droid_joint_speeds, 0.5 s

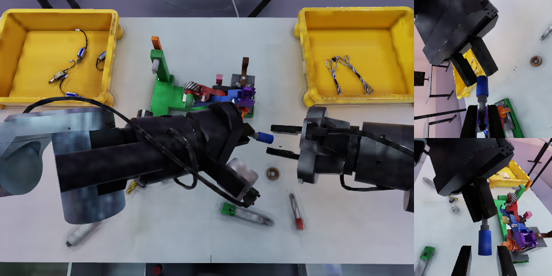R joints -17 -82 37 -129 54 -14 -4, 256 -114 216, 27 83 -49, 96 -20 20, 27. L joints -50 54 -62 -132 23 34 131, 265 -63 226, 29 -82 -49, -52 30 -80, 8. Camera 143 3 602, 29 0 -96, 1 -100 0

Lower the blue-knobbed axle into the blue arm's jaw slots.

[-0.06, 0.01, 0.06, 0.01, 0.03, 0.02, 0.04, 0.40, 0.00, 0.00, 0.00, 0.00, 0.00, 0.00, 0.00, 1.00]
